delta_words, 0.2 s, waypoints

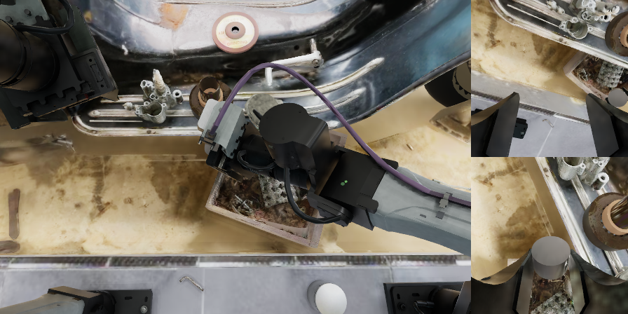R -30 468 169, -81 44 39, 37 -14 92, 37. L -209 339 191, -9 90 43, 93 -8 36, 75. Camera 552, 1 95 31, 100 -1 0

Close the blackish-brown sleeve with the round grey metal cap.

R left 16 up 51 away 48 tipaway 5 cw 4 tipleft 15 close 37 L right 0 tipaway 0 open 1
